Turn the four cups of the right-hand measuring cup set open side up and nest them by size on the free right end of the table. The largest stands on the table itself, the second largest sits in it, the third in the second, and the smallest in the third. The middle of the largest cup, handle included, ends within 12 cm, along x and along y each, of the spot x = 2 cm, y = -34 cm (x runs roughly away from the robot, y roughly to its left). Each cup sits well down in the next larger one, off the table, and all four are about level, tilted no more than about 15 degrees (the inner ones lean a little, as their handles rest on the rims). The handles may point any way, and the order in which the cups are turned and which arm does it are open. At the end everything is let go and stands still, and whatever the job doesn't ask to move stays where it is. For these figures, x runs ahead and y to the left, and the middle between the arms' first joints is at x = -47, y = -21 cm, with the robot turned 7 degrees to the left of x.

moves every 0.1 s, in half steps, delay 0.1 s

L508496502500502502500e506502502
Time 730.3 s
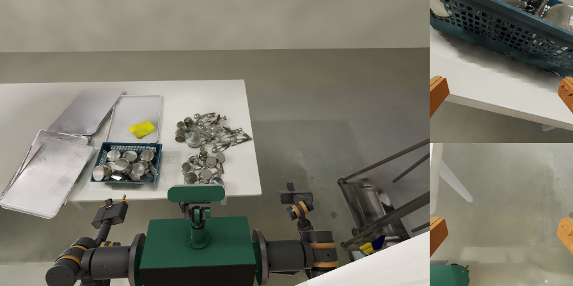C556 R594796380498583556600499505072e612803304 L382801370496538593594471516073e400793230

L528488508500506506500e521506511
L553472515503510510500e543510520
L569454522505512512500e560512529
L573442524507512514500e572512540
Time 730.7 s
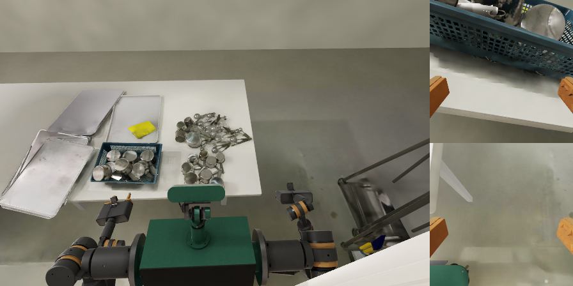C556 R594796380498583556600499505072e612803304 L391797373499536593597478510073e407794233

L569430524511512517500e576506542
L559426519511510515500e574502544
L543432516509506511500e566500544
L529446512506504508500e550498537
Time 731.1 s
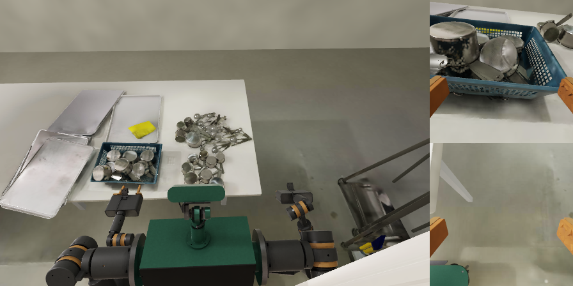C556 R594796380498583556600499505072e612803304 L404781378502529596600492501073e422796242

L516468505504504504500e529498522
L506488500e510498505
hold
L498504498
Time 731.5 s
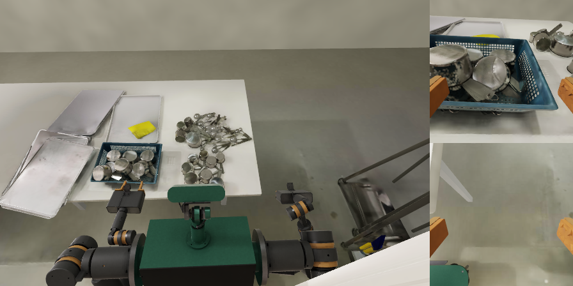C556 R594796380498583556600499505072e612803304 L407775379503526596600495499073e429795247

L500504498
L500504498
hold
L506502502e502500502
L525502513498504498500e505502512
L551504527498510494500e507508526
L574502538498512492500e506510538
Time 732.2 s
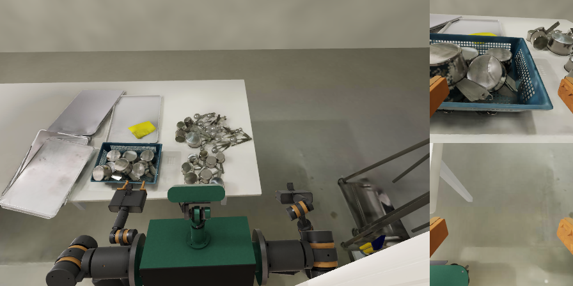C556 R594796380498583556600499505072e612803304 L411776381506527596600493496073e429796249

L598506546496516492500e509512551
L617504555495522490500e510514565
L631506558493524490500e512514579
L643504558490524491500e513510585
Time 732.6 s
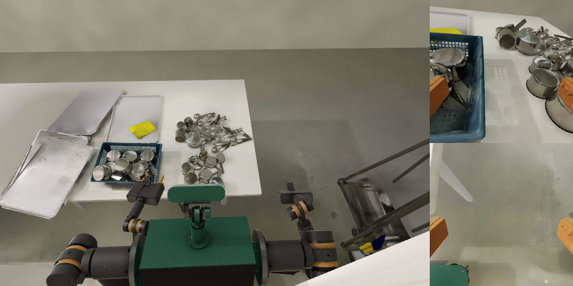C556 R594796380498583556600499505072e612803304 L435777391522530593597485482073e431798261

L653508557486526493500e517504595
L657508553484526493500e516498601
L656512547482526497500e516492605
L652518541478526501500e518482609
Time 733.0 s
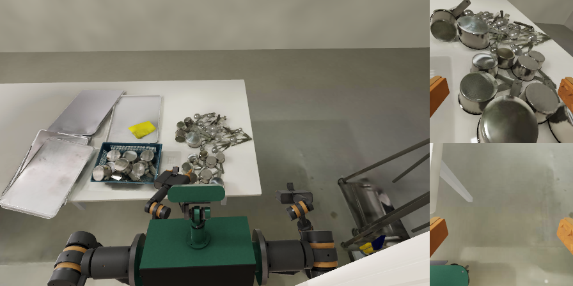C556 R594796380498583556600499505072e612803304 L469780402541539582591477465073e435799281

L642518534476524503500e520472613
L631518527474520507500e518464611
L617522521471518512500e520454609
L601524514471516514500e520446603
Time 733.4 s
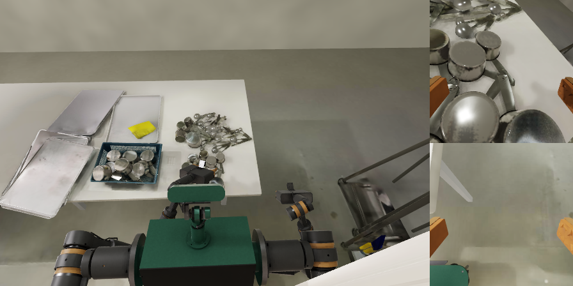C556 R594796380498583556600499505072e612803304 L500787408553557564585471455073e439792305

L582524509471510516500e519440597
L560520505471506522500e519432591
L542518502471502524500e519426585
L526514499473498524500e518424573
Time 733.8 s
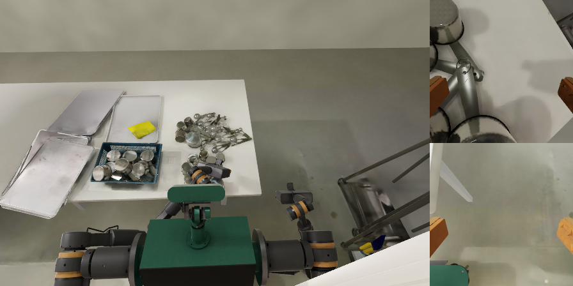C556 R594796380498583556600499505072e612803304 L517794409546577543586473457073e443779325

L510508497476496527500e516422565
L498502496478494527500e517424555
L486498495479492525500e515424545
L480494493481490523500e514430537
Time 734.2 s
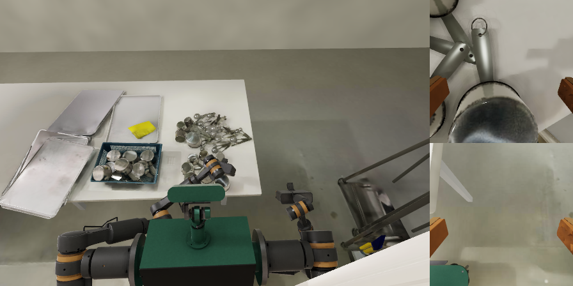C556 R594796380498583556600499505072e612803304 L518797407528592528592483465073e446763338

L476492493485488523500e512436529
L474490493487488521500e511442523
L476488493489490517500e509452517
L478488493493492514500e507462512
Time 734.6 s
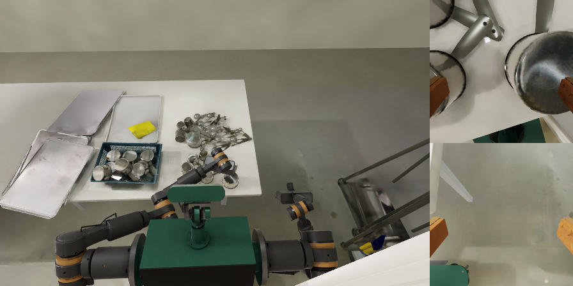C556 R594796380498583556600499505072e612803304 L513796405510598518597495475073e449750344

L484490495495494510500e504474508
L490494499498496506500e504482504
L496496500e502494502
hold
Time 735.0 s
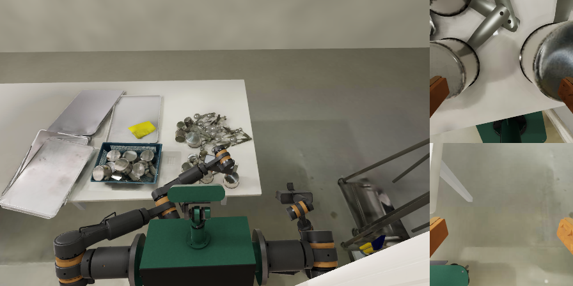C556 R594796380498583556600499505072e612803304 L510794404503599515598500479073e450745346

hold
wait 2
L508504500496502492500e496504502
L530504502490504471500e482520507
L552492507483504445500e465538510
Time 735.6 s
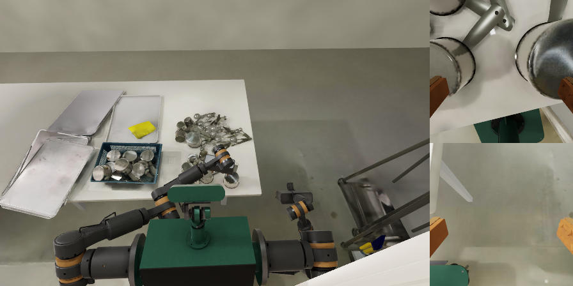C556 R594796380498583556600499505072e612803304 L512794404510599513597493478073e449746346

L555466523484500425500e451554509
L539432548489494413500e442564507
L506400576499486410500e436564502
L467378596507478414500e436562496
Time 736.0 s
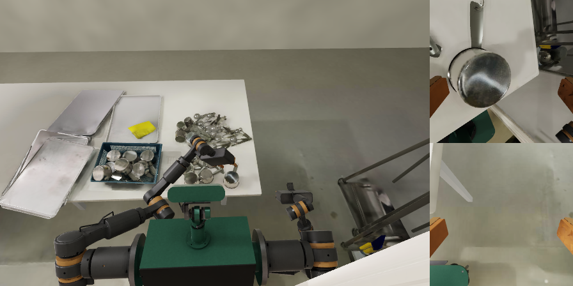C556 R594796380498583556600499505072e612803304 L523781411564577505576438481073e439757348

L430380596512476429500e442552495
L419402580513478447500e454540493
L443442547510486469500e472524494
L477482517503494490500e490510497
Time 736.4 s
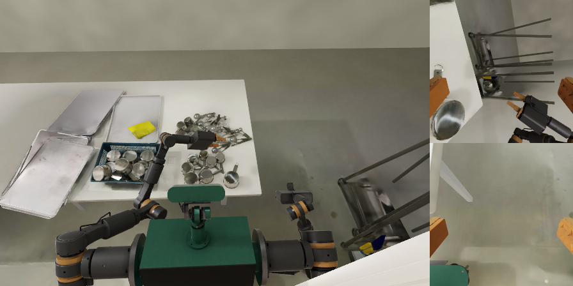C556 R594796380498583556600499505072e612803304 L510758429591536522540410483073e428767347

hold
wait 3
R498502504e496500504
R491508518498506502500e481502513
R482514533496512506500e462502528
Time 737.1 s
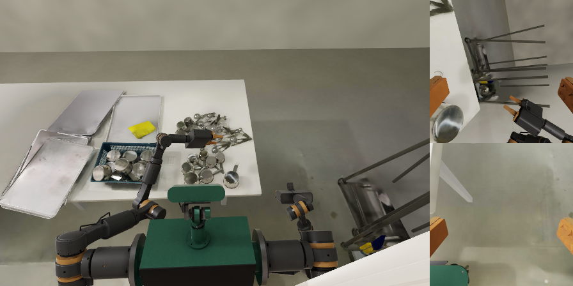C556 R594796380498583555600499504072e610803305 L508757431591534524538409483073e426768347

R469518548494516508500e446502539
R457522560491520510500e431498550
R444522565489520511500e419494555
R432520568489520509500e411486559
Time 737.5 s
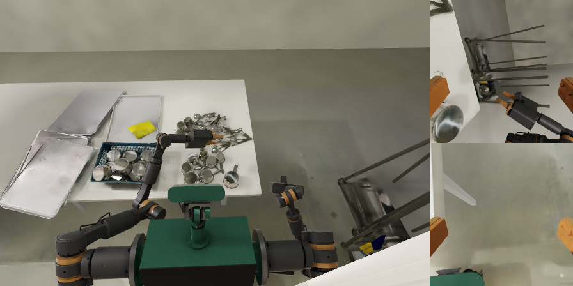C556 R587801391500586550599505491072e598803314 L508757431591534524538409483073e426768347

R418514569490518507500e404478561
R404508567488516507500e396468560
R396500560488514505500e397460558
R391494552488510501500e399452550
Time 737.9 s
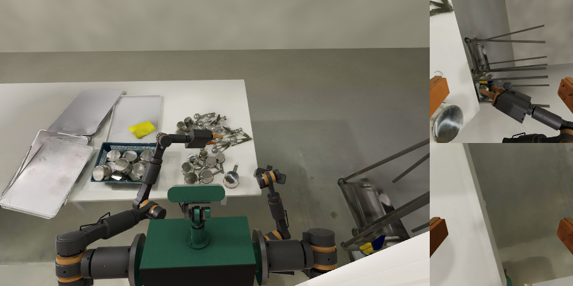C556 R569804406503591542597509476072e577797327 L508757431591534524538409483073e426768347

R389486542488506499500e403448543
R390480532490504497500e412446533
R399476522494502496500e421448524
R411476515496500494500e433454516
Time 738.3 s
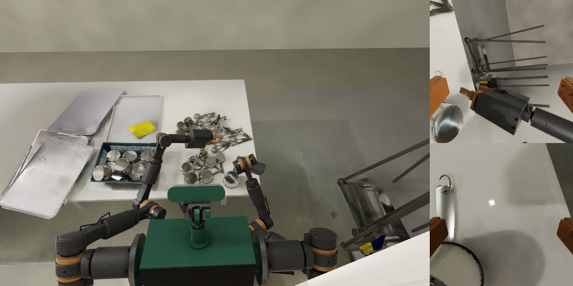C556 R546801415506594534595505470072e557787336 L508757431591534524538409483073e426768347

R427478508496500494500e447460511
R446482503e462470506
R470490502500500498500e478482503
R490496501e492492502
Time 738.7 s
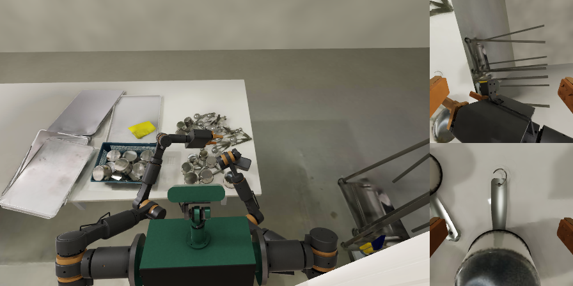C556 R532797416509594533595501469072e547779338 L508757431591534524538409483073e426768347

hold
hold
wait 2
R502504502494500500492 L500500500500500500492
R504508502490500501492 L500500500500500500492
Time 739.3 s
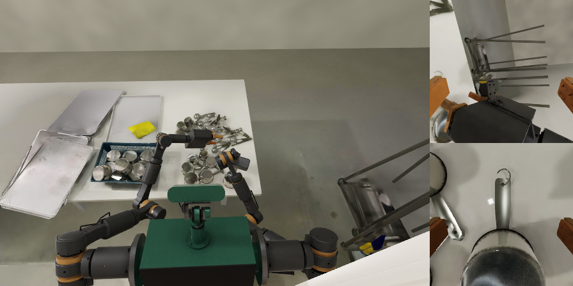C556 R531797417510594532595501469070e546779338 L508757431591534524538409483071e426768347

R506508504492500504484 L500500500500500500484
R506510504492500504484 L500500498500500500484
R506518502492500504484 L500500500500500500484
R504524498492500502484 L500500500500500500484
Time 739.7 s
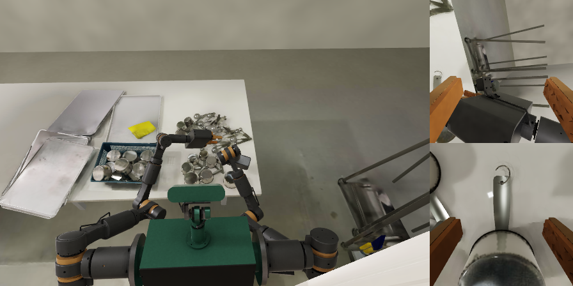C556 R532799417507596526595501469049e547777341 L508757431591534523538409483050e426768347

R502526496492500502488 L500500500502500500484
R500526498492500504494 L500500500500500500484
R502526500 L500500500500500500488
R502526500 L500500500502500500494
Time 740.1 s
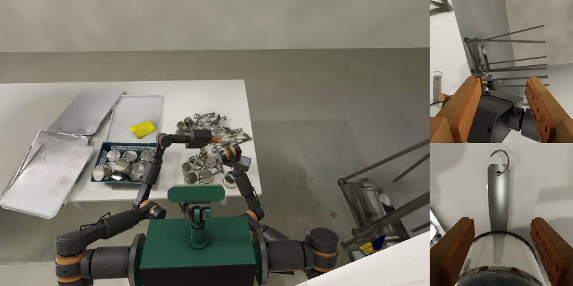C556 R532804417506598520595501469036e548778341 L508757431591534524538409483027e426768347

R500526500
R500528500
R500526498e514514495
R500520498e514512497
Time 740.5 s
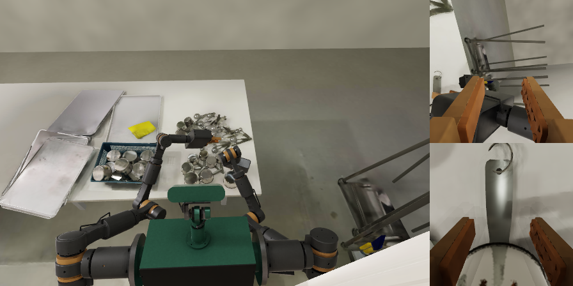C556 R532810417505598520595501469035e549779340 L508757431591534524538409483024e426768347

R502516500
R500512500
R502508500
R502506500
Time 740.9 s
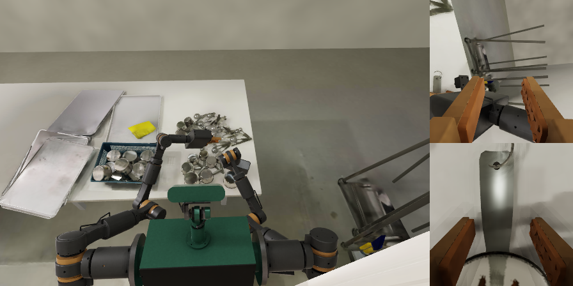C556 R532813417505598520595501469035e550781339 L508757430591534524538409483024e426768347

R500504500
R500502500500500500492
R500502500500500500492
R498502500500500500484
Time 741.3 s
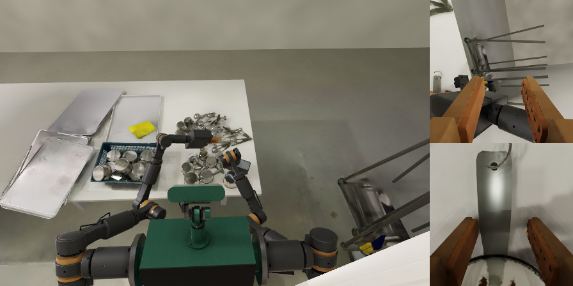C556 R533814417506598520595501469030e551781339 L508757430591534524538409483024e426768347

R500500500500500500484
R500500500500500500486
R500500498500500500487
R500500500500500500492
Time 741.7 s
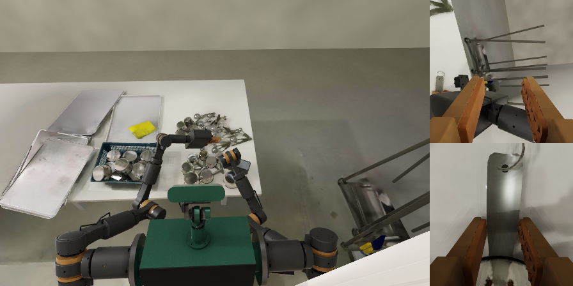C556 R533814417506598520595500469020e551781339 L508757430591534524538409483024e426768347

R500502500500500500492
R500488500500500500492 L500492500
R500476500 L500486500
R500482500 L500488500
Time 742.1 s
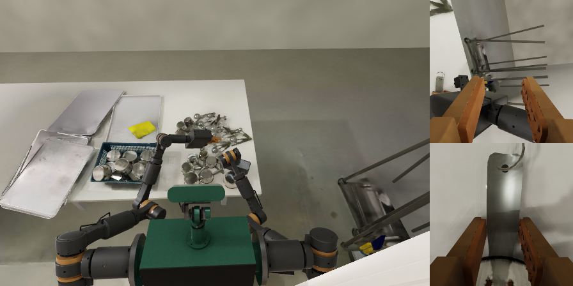C556 R533813417506598520595500469020e551781339 L508756430591533524538409483024e426768347

R500480500504500498490 L500490500
R500474500508500496490 L500486500
R500472500508498496490 L500486500
R500472500508500498490 L500486502
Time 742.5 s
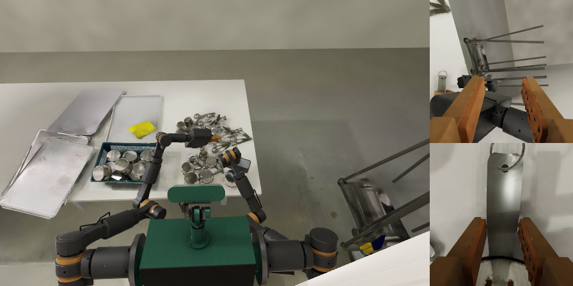C556 R533808417507597523595500469020e550780339 L508754430591533524538409483024e427767347

R500472502510500499490 L500484500
R500472500508500496490 L500484500
R500472500508500496490 L500486502
R500474502508500498490 L500486500
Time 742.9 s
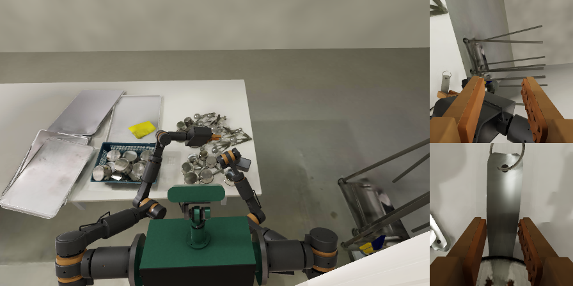C556 R533802417509595529595500469020e549780339 L509751430591533524538409483024e427766348

R500486500 L500492500
hold
hold
hold
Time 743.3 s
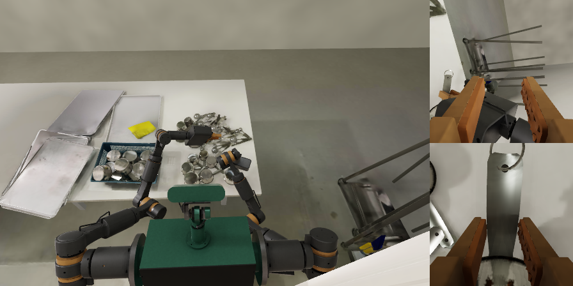C556 R533800417510594532595501469020e549780338 L509750430591533524538409483024e427765349

R492502500500500506490e500502496
R472506498500504528490e499508490
R448506497501510554490e497516478
R434496498500518574490e496520470
R432474500499526588490e492522461
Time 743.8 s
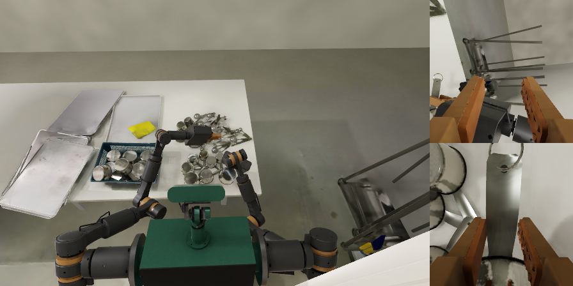C556 R524800417483593533589529464016e548782335 L509749430591533524538409483024e427765349

R450448503499532596491e492524458
R477422509498536600492e491524453
R500500500500500500500
R500500500500500500500
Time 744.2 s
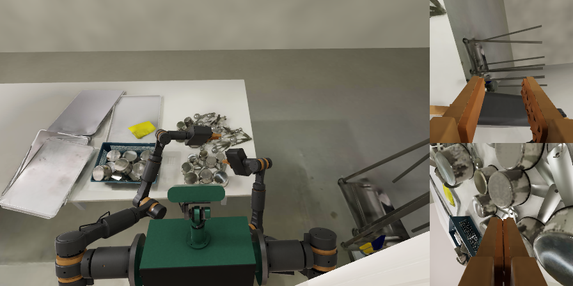C556 R515791418441570540550571450000e547787327 L509749430591533524538409483024e427765349

R494468506500512534500
R506494500499504510500
hold
hold
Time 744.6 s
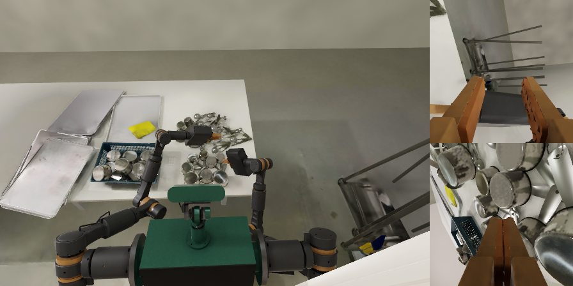C556 R515788419436565542543575449000e547787327 L509749430591533524538409483024e427765349

hold
R510490509506502504500e508504500
R537460526519506515500e528518500
R574426538537510526500e554530499
R604400536548512529500e570538494
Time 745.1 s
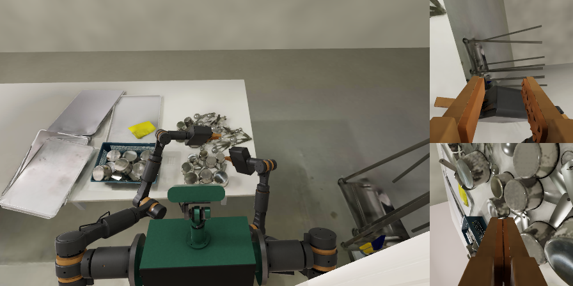C556 R520781422432554550535583457000e551789327 L509749430591533524538409483024e427765349

R615386521549512527500e574536494
R602394502543510520500e565530492
R566432494529508512500e543520490
R526478497510504505500e516508493
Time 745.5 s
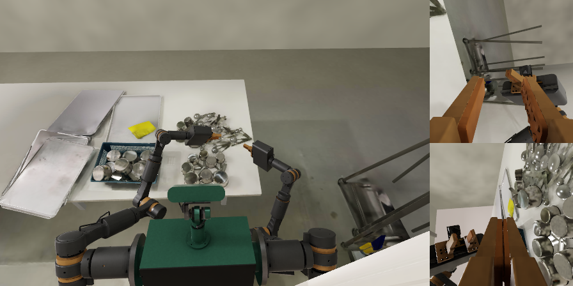C556 R541758426430521568515598487000e564796326 L509749430591533524538409483024e427765349

R504498500
hold
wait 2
L508512496498502504500e504496500
L531546486495504518500e514490501
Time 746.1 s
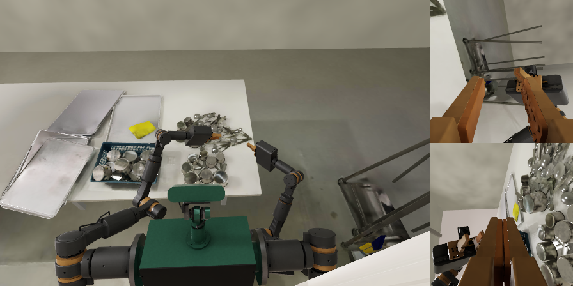C556 R543757425431518570514598489000e566797325 L509750430591534523538409483024e428765349

L554586473494506536500e526482499
L564616460495510552500e538472500
L559628451498510562500e548464497
L539628452504510568500e552460493
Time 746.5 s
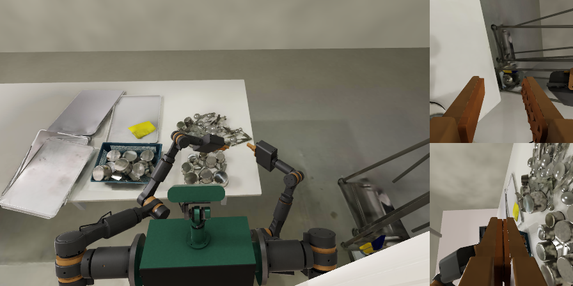C556 R543757425431518570514598489000e566797325 L520771424576562517564425484024e434760349

L514614461512508573500e555456491
L493586476518504571500e553456489
L481558489522504565500e549456489
L474530501523502555500e541462488
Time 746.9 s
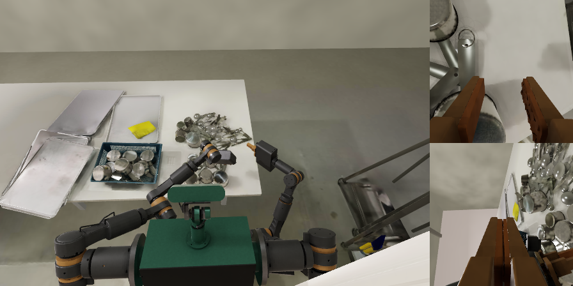C556 R543757425431518570514598489000e566797325 L521794417534591523593472475024e445752347

L476510507522500541500e529472490
L486500505513502523500e516488493
L496498502504502506500e506496496
hold
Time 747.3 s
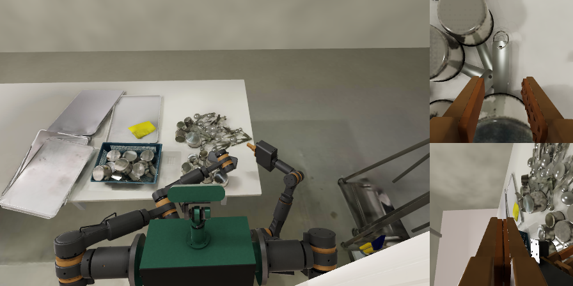C556 R543757425431518570514598489000e566797325 L517796418510593535596500473024e451746345

hold
hold
hold
R500502500500500500523 L500512500500500500508
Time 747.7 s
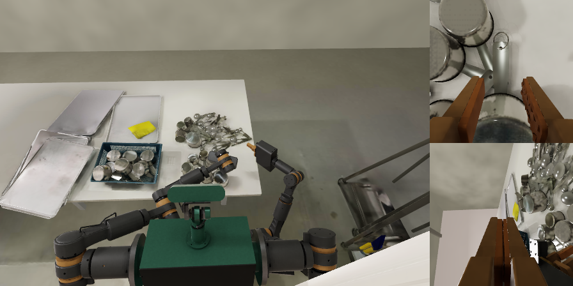C556 R543757425431518570514598489000e566797325 L517796418510593535596500473024e451746345

R500502500500500500523 L498524500500500500508
R500500500500500500516 L496526500
L496528500
Re518506497 L498520500
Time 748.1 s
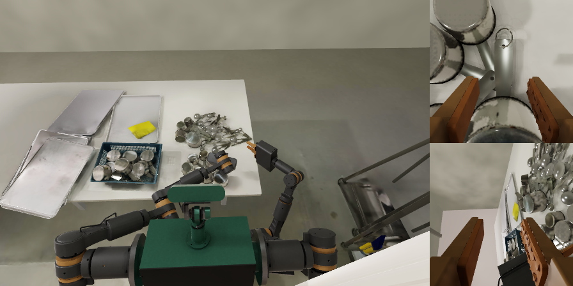C556 R543757425431518570514598489024e567797325 L516800418510593535596500473031e450748345

Re522508495 L498520500
L500524500
L500528498498500502500
L500528498
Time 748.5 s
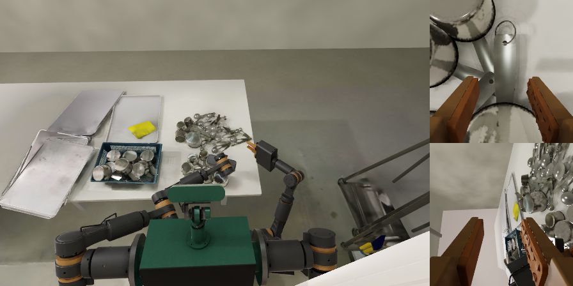C556 R543757425430518570514598489024e568798325 L515805419510593535596500473031e450750344

L500516498
L496514492496498500500
Re520506497 L497514488
Re522506497 L499510490498500502500
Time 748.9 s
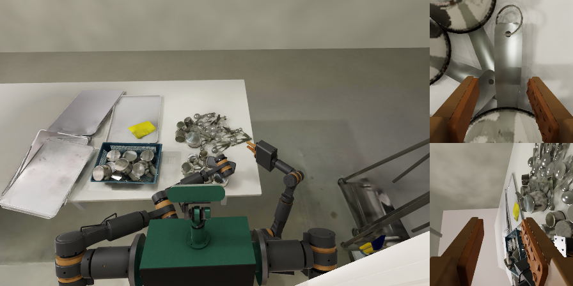C556 R543756425430518570514598489024e569798325 L515809418509594533596500473031e450750344

L497506488494500502500
L497500486494500502500
L497500486494500502500
L498500492
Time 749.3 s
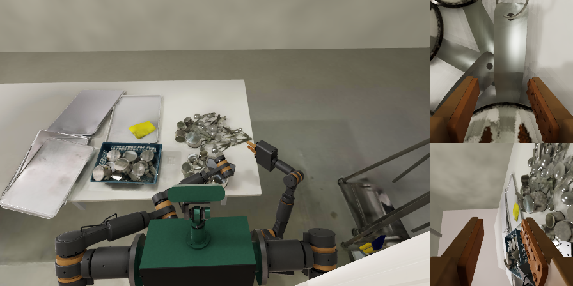C556 R543757425430518570514598489024e571798325 L514811414508595529596501474031e450751343

L498500492496500500500
Re516504497 L499500490496500502500
Re518504497 L499500490496500502500
L499500490496500500500
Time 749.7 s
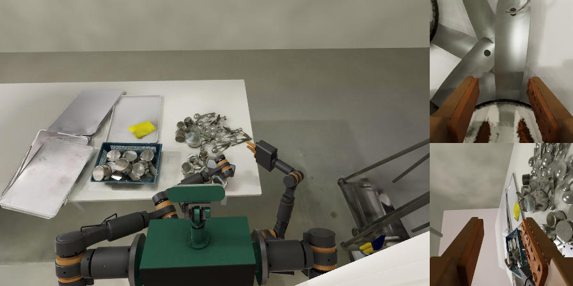C556 R543756425430518570514598489024e572799325 L514812412507596526596500474031e450750343

L498500494
L498500494496500502500
L498500492
L498498494
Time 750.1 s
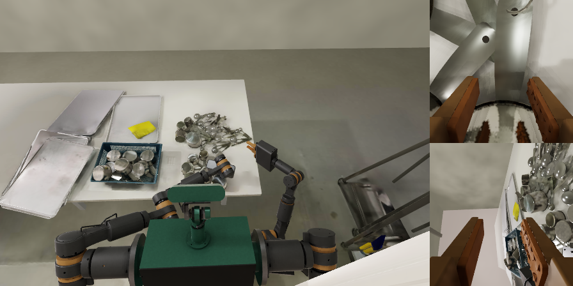C556 R543757425430518570514598489024e573799324 L513812411506597523596500474031e451750343

L498500494498500500500
Re516504499 L498500494
Re518504497 L500500496498500500500
L500500496
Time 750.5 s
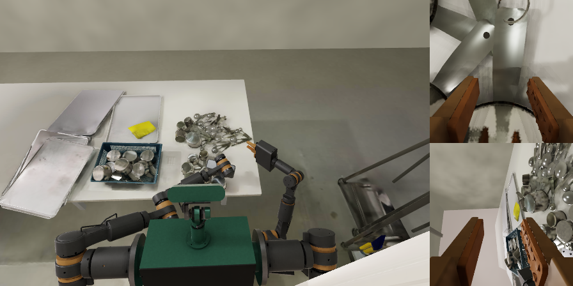C556 R543756425430518570514598489024e575799324 L513811410506597523596500474031e451750343

L498500496498500500500
L500500496
L500500496498500502500
L498500494
